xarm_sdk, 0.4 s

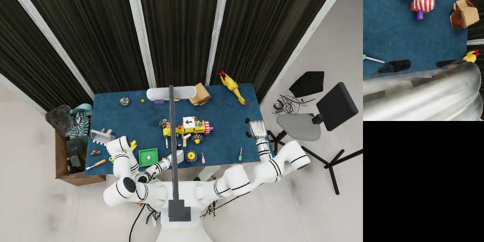R 345 -398 242, 47 33 -82, 86 2 51, 44, tips -7 85 129, -20 123 150, -18 82 83, -33 77 73, -53 77 67. L 288 26 70, 59 10 -80, 18 -98 1, 17, tips -5 96 132, 14 112 157, 19 77 104, 39 77 99, 54 76 80. Camera -154 7 1356, 45 -3 -89, -6 -100 0
right.set_servo_cartesian([344.6, -397.7, 241.7, 148.2, -16.1, 101.0])
right.set_gripper_position(375)
right.move_thumb(-7.4, 85.5, 129.1)
right.move_index(-19.6, 122.8, 150.1)
right.move_middle(-18.0, 82.2, 82.6)
right.move_ring(-32.6, 77.3, 73.1)
right.move_little(-52.5, 77.2, 67.4)
left.set_servo_cartesian([287.8, 25.6, 70.2, 179.4, -37.1, 10.8])
left.set_gripper_position(145)
left.move_thumb(-5.3, 95.8, 132.5)
left.move_index(14.3, 111.5, 157.4)
left.move_middle(19.5, 76.8, 104.5)
left.move_ring(39.0, 77.0, 98.8)
left.move_little(54.2, 75.6, 80.5)

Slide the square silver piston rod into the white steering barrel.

right.set_servo_cartesian([341.7, -373.7, 231.5, 148.2, -13.7, 105.4])
right.set_gripper_position(431)
right.move_thumb(-7.4, 85.8, 128.7)
right.move_index(-19.6, 122.1, 149.9)
left.set_servo_cartesian([293.5, 45.7, 92.9, 174.7, -35.8, 17.2])
left.set_gripper_position(233)
left.move_thumb(-5.2, 95.4, 133.1)
left.move_index(14.3, 112.2, 157.6)
left.move_ring(39.0, 76.9, 98.6)
